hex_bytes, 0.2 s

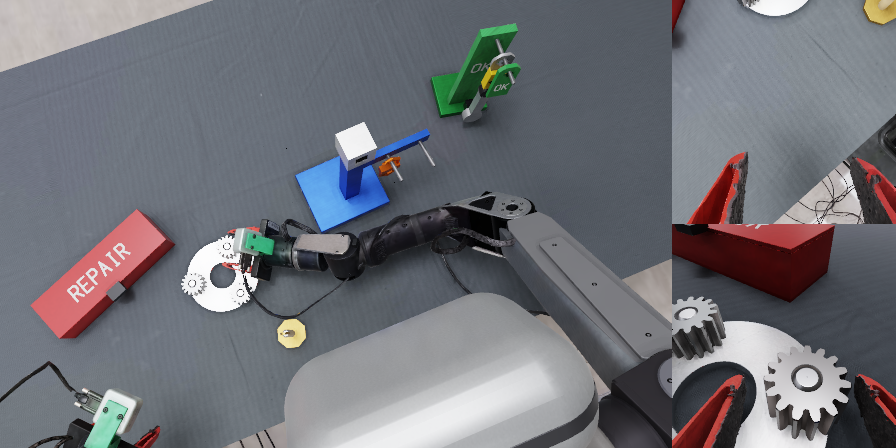R -202 890 155, -93 35 14, 15 0 99, 53. L -282 715 -128, 15 93 34, 92 -1 -39, 53. Camera 919, 0 97 22, 100 0 0

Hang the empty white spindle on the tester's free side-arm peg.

81A7E26CD80580A7FE778800800800800800800755
